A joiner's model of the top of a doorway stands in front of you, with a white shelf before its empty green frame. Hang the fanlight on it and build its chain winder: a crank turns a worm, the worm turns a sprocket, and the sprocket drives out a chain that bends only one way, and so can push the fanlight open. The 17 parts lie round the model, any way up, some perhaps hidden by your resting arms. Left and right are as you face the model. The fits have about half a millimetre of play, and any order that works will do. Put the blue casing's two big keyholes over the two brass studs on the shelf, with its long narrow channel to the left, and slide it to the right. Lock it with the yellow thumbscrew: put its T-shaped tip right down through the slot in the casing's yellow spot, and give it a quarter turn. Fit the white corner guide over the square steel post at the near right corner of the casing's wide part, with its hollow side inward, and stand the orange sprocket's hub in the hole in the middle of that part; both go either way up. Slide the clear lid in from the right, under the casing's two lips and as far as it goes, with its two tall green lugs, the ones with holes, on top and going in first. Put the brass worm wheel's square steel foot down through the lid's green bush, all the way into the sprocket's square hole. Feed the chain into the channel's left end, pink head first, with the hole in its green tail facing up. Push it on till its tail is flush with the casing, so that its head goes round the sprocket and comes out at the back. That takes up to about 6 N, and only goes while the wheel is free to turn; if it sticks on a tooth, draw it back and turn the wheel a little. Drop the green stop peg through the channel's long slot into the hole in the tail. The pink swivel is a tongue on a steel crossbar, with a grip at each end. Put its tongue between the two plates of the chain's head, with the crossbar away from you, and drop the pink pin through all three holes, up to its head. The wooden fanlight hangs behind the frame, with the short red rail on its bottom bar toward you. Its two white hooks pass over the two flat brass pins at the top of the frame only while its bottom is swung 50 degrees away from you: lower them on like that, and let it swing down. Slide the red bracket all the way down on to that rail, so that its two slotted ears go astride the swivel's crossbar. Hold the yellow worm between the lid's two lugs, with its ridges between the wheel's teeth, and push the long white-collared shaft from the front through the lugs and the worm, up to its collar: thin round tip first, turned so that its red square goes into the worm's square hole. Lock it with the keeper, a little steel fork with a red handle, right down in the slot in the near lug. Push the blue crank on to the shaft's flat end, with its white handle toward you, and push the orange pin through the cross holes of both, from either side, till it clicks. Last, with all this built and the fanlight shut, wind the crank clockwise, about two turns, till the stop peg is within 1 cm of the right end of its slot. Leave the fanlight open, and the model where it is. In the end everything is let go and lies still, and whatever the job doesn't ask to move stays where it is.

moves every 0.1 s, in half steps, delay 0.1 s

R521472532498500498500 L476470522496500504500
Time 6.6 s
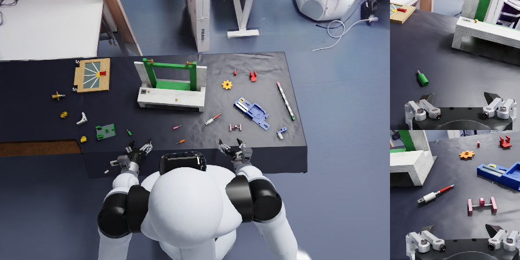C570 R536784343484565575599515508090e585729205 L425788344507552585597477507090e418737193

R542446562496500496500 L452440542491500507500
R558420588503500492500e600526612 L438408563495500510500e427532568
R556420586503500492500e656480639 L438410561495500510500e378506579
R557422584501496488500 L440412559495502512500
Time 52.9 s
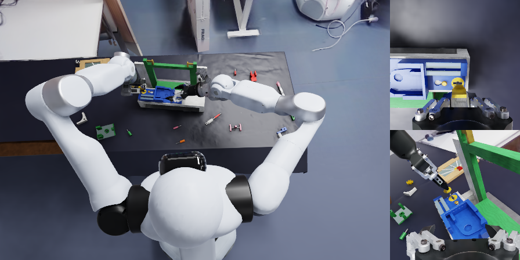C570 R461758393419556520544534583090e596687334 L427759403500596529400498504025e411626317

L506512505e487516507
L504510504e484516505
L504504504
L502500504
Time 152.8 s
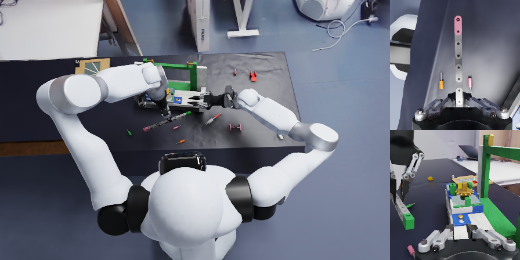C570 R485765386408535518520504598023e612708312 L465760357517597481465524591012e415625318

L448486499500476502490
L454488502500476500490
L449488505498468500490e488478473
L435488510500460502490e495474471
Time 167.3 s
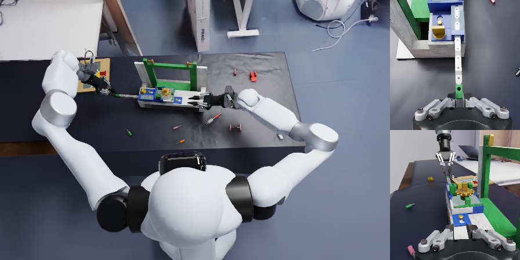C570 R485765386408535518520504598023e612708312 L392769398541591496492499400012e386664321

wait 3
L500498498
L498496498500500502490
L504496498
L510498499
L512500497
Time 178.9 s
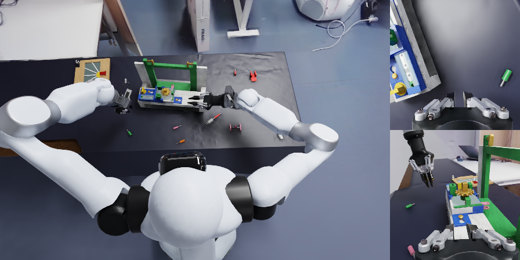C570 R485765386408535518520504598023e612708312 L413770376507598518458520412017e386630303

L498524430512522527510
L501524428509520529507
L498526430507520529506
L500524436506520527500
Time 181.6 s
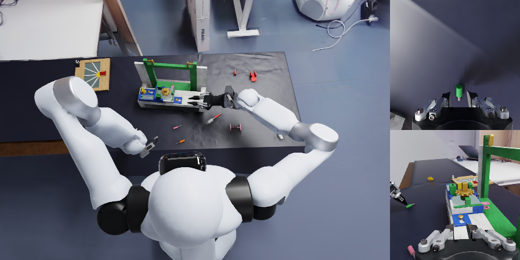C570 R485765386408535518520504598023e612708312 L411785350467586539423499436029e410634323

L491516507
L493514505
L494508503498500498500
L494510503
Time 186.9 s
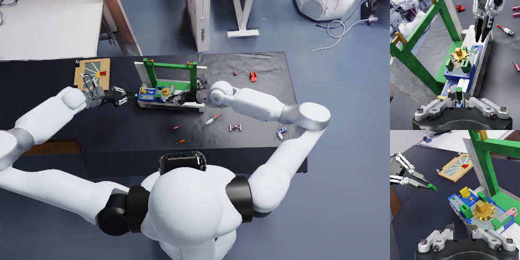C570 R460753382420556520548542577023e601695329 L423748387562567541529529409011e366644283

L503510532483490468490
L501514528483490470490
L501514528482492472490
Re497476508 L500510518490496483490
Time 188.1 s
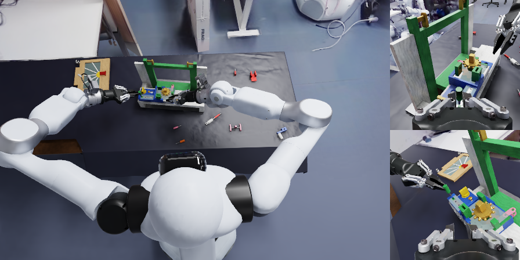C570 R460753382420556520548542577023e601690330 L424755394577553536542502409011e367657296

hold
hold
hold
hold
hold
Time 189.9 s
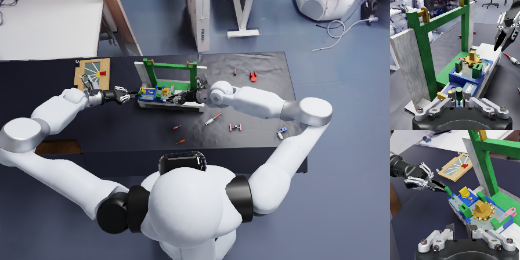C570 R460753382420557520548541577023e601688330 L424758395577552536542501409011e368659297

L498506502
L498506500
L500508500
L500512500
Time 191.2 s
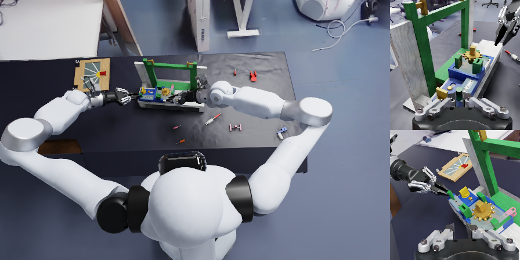C570 R461753382421558519548540578023e601688330 L424761395578552536542501409011e368662299

R545510490508492481500 L498502500500500500509
R545510488506492482500
R562520480506488476500e515456487
R558514485508490479500e513452487
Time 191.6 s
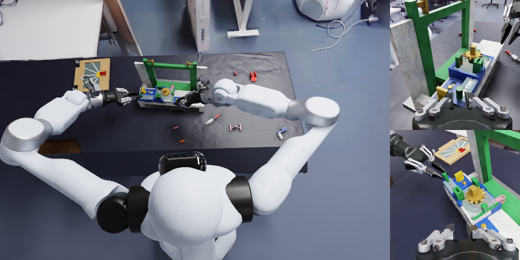C570 R473757378431570517547526584023e604682328 L424762395578552536542500409021e368662298

R558518485506490478500 L494494497
R566522480506488478500 L488490495
R568520482506488478500 L482490494
R566520480504488478500e509452485 L477490488
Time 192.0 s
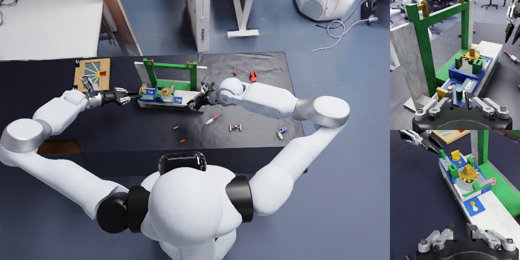C570 R484761376440578516544516588023e607675325 L423760394578551536541500409021e367661297

R566518480504488478500e505446486 L471486485
R572520483504488476500 L467482487
R545514486501492486500 L481490492
R543512488501492488500 L490498499e493506489
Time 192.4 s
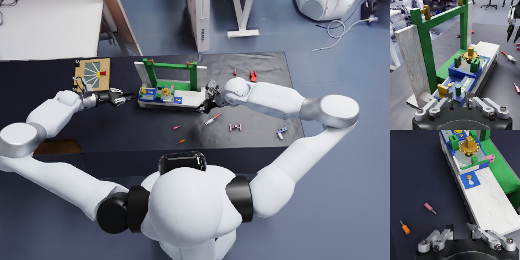C570 R497765372451586513538508592023e609667322 L418757392578551536541500409021e365661294

R560518483504488482500e501456488 L496502500e495508493
R570520482504488478500e499448488
R545514486501492486500
R546514484499490486500
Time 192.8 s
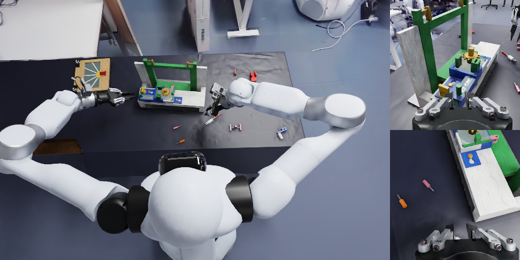C570 R509768369461591511531502595023e609659320 L418757392578551536541500409021e364661293

R562518482500486482500e493460491
R570520482502488480500e491452491
R543514488501492486500
R542514484499490486500
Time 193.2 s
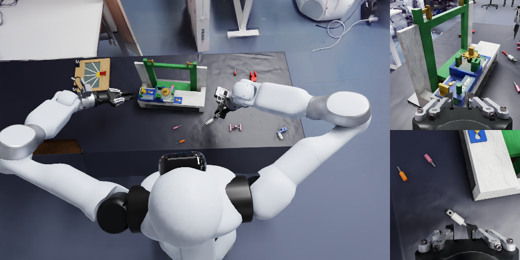C570 R520771366470595509524498597023e608653318 L417757392578552536542500409021e364661293

R558516483500486480500
R566520480500486480500e476450502
R564520480498484480500e463442507
R564518482498484478500
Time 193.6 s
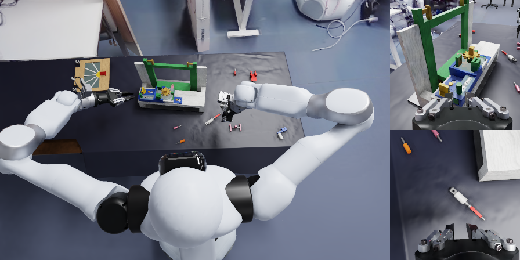C570 R533775362484598506512496599023e604646319 L417757392578552536542500409021e364661292

R553514487498486482500
R535510489497490488500e467464509
R527508492499492490500e457458514
R530506497499492488500
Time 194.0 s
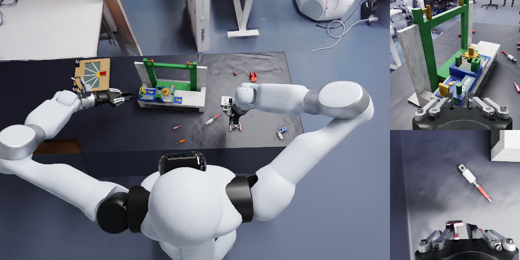C570 R541777360493600503503497600023e598639320 L417757392578552536542500409021e364661292

R527508494499494490500
R518506496499494492500e463472511
R516504495499494494500e455466512
R518502498501494494500
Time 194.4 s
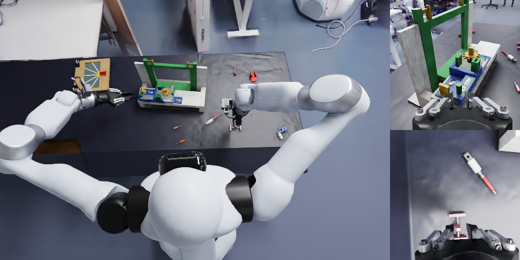C570 R545778359498600502499498600023e592635322 L417757392578552536542500409021e364661292

R518504498499496494500
R514506495499496494500e467482509
R512504499e463478511
R510502499
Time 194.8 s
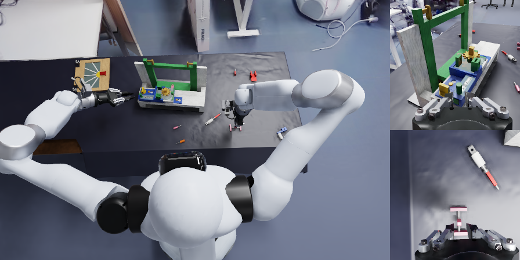C570 R548779359502600501496499600023e587631324 L417757392578552536542500409021e364661292

hold
hold
hold
R498518500
R500532500498498500500
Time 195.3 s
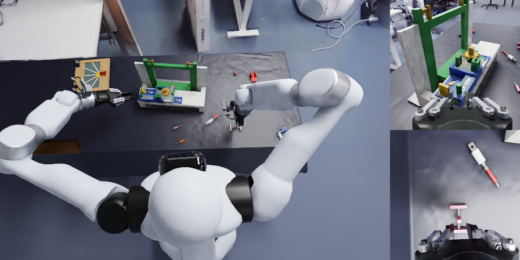C570 R548780359503600502496498600023e584630324 L417757392578552536542500409021e364661292

R500534498
R500522504e480506516
R500518504e479502514
R504516504
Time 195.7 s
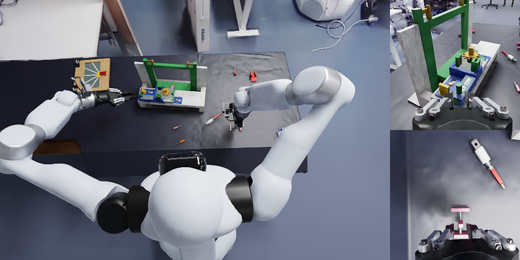C570 R548785359502600501495499600023e582633328 L417757392578552536542500409021e364661292

R504518500
R500516500
R500514500
R500514502
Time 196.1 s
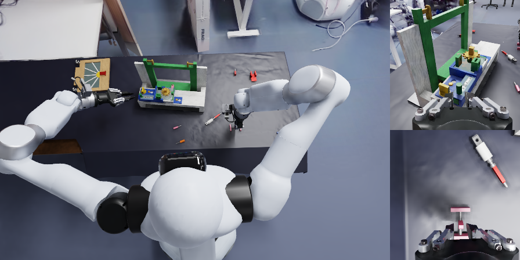C570 R549788358503600500495500600023e580634330 L417757392578552536542500409021e364661292

R498512504e485502509
R498506502e485498507
hold
hold
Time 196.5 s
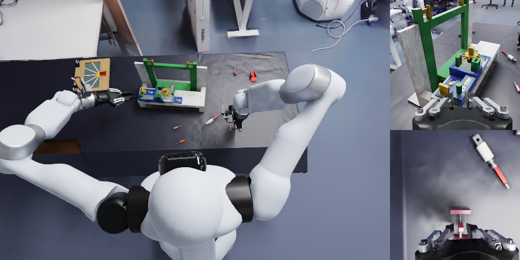C570 R548790359503600501495500600023e579635331 L417757392578552536542500409021e364661292

hold
hold
R500500502500498500477
R500500502500498500477
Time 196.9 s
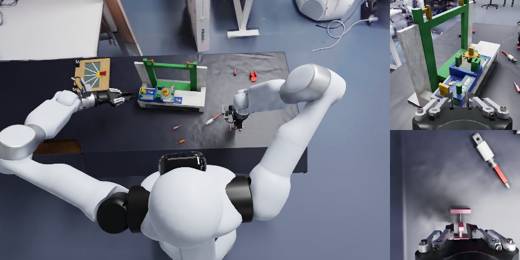C570 R548790359503600501495500600019e579635331 L417757392578552536542500409021e364661292

R502500502500500500487
R502500500500500500492
R500500500500500500492
R500500500500500500492
R500484500
R500468500
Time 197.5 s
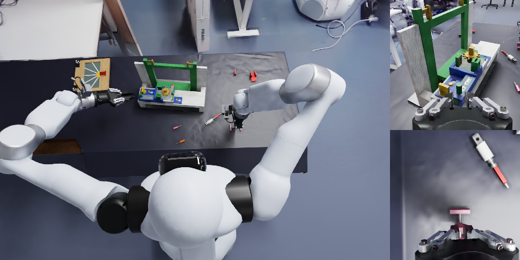C570 R549789359503600500494500600009e579633330 L417757392578552536542500409021e364661292

R500452500
R500444498
R500464500
R500488500
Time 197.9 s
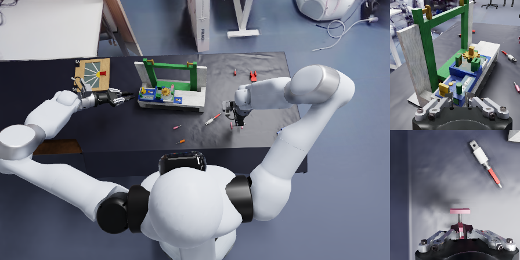C570 R548781359503600501494499600009e579629326 L417757392578552536542500409021e364661292

R500500496
hold
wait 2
R486494501504488504492 L525494486503508508500
R472488501505478509492 L553488473508516519500
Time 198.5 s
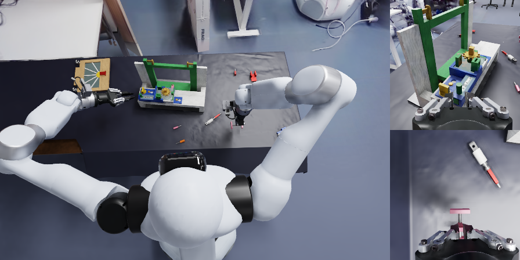C570 R548780359502600501493499600009e580627325 L418757391577553535541501409021e364661292

R472488499505480509492 L559480473508516517500
R472490499505482507492 L563480470505516514521
R468488499507480507492 L563486466505516516521
R464486501507478507492 L574480465506518517514
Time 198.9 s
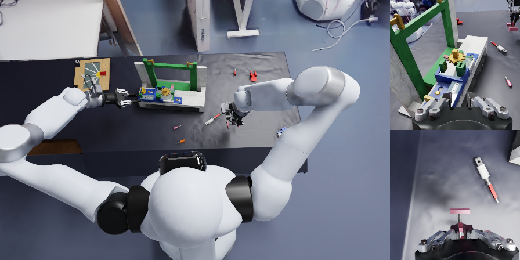C570 R543778359497600505479494598009e580626324 L428755386573561530530510405032e365654290

R476490500504484504492 L549486474505512511500
R474490500504486502492 L549486474503512508519
R468488501508482505492 L555490469503514512519
R460484500507478507492e505496494 L572482464505518514513
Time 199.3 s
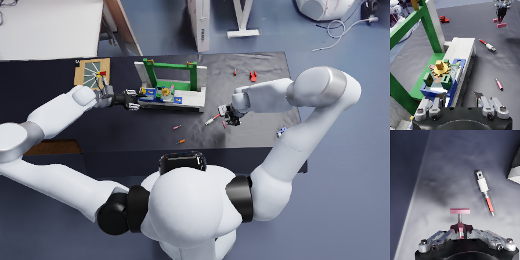C570 R537776359493599509467489594009e580624323 L438752381570567526521516403051e367648290

R474490498504486504492 L551486473503512510500
R470488499506486505492 L549486472503514508517e508484501
R464486501508480505492 L557486469505516513516e512480505
R458484500510478505492 L573480467507518513511
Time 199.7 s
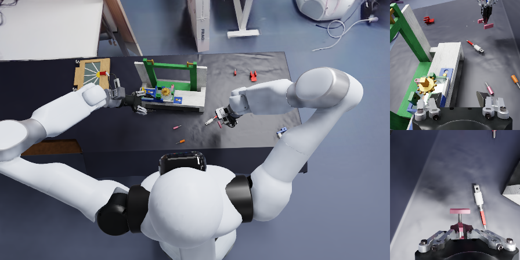C570 R531773360488599512457484589009e580623321 L448750376566572521510520402068e370643291

R472488501506486505492 L553484475503514508500
R470488497506486505492 L549488472503514510500
R462486500508482503492 L557486471505518514500
R454482500510478505492 L572480462505522514500
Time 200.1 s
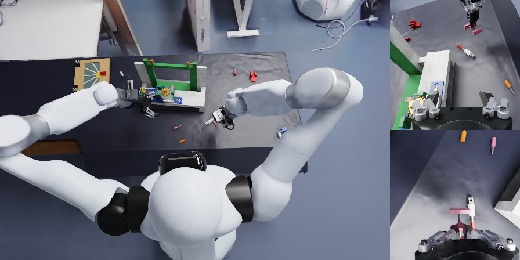C570 R525771360484597515447478582009e579622321 L459747370561577517498523403074e374638293

R470488501506484505492e502500498 L546486476503514508500
R468488499508484503492 L545488474503518510500
R452482500512478505492 L553488471505522516500
R454482498510478503492 L557484471505522514500
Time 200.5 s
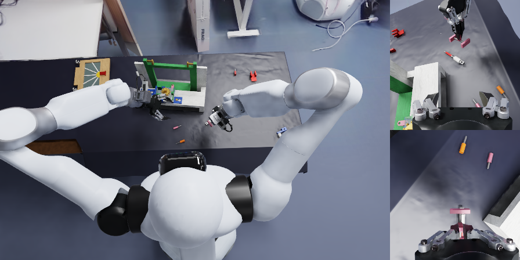C570 R516767360478596519436471571009e577621320 L472744365555583510481525405074e381632297

R450480499512476503492 L530492483501512506500
R438476500516470505492 L507498495
R434474496518468506492e490496501
R436474498518468504492e490498501
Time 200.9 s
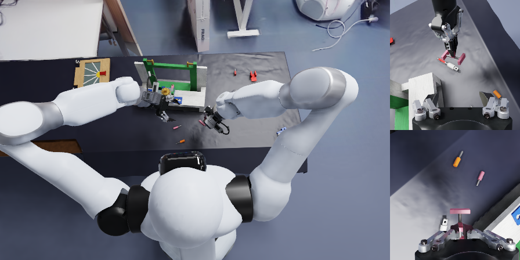C570 R506763361472593524426463557009e574619320 L475743362553584508476524406074e385629299

R436474498518470504492
R442478499518472504492
R464488497512482503492
R472490497510484501492
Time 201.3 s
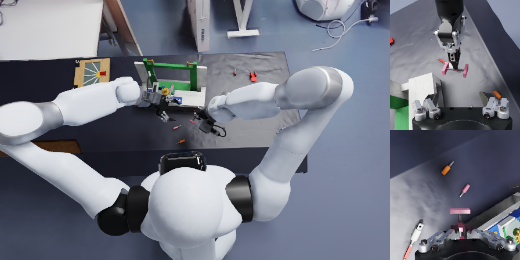C570 R495758361464589529418455536009e571618321 L475743362553584508476524406074e385629299

R470488499512482501492
R468486499512482501492
R478492498508488501492
R482494498508490501492e502504504
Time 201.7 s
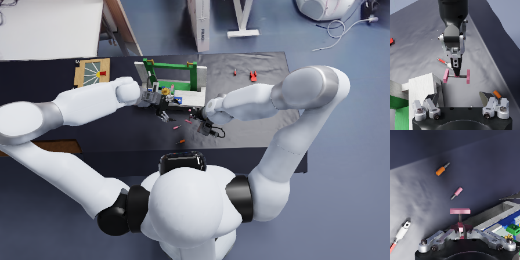C570 R489756361460586531415452523009e569617321 L475743362553584508475525406074e385629299

R484494499508490501492e504506504
R484496497506490501492
R484494499508490501492
R484496499508490501492
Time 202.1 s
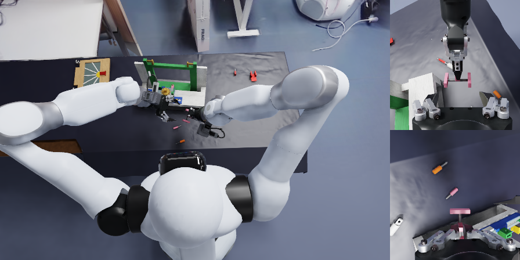C570 R486755362458584533414451515009e569617321 L475743362553584508475525406074e385628299

R484496497506490501492
R490496499504494500492e506508505
R494498499e510508505
hold
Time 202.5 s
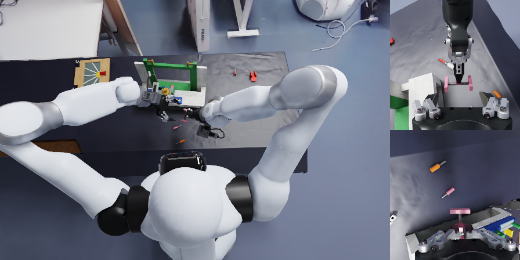C570 R484754362456583534414450508009e569618322 L475743362553584508475525406074e385629300

hold
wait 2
L510516501
L518528502498498500500
L520532500
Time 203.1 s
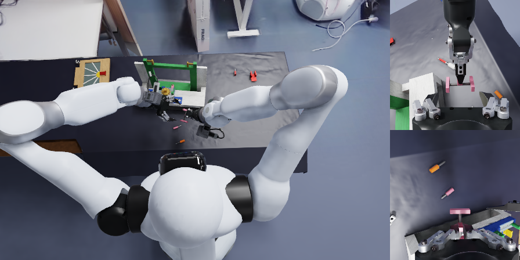C570 R484754361456583534414450508009e569618322 L476745363553584508476525406074e386629301

L514520501
L512516501
L512514501
L512514499498498500500
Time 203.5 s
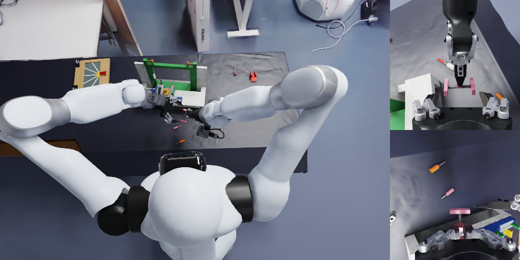C570 R484754361456583534414450508009e569618322 L479750363553584508476524406074e388631305

L510514501
L508510501
L508508501
L510510501
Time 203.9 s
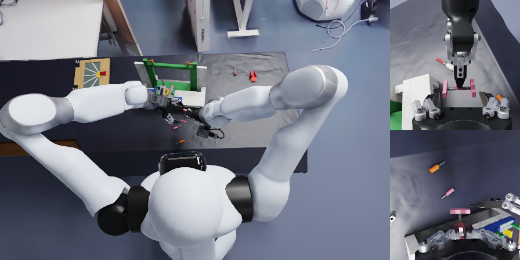C570 R484754361456583534414450508009e569618322 L480751363553585508476523406074e389632307

L508510501
L504506500498500500460
L502502500500500500460
L504500500500500500460
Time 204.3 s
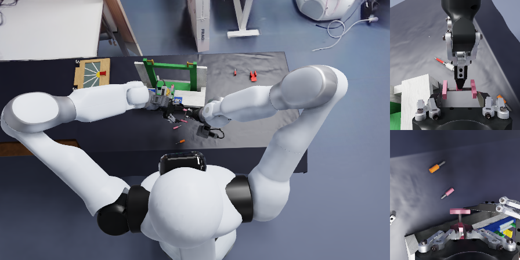C570 R484754362456583534414450508009e569618322 L481753363553585507476523406062e390632308

L504500498500498500460
L504500498500498500460
L502500498500500498460
hold
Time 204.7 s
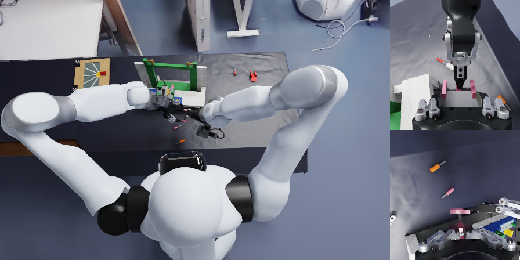C570 R484754362456583534414450508009e569618322 L481753363552585508477523406059e390632308

hold
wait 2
R500500498500500500514
R500500498500500500511
R500500498500500500509
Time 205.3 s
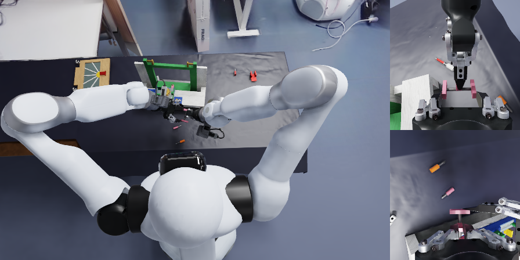C570 R483754361455583534414450508014e569618322 L481753363553584508477523406059e390632308

hold
hold
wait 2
R511486495
R517470490
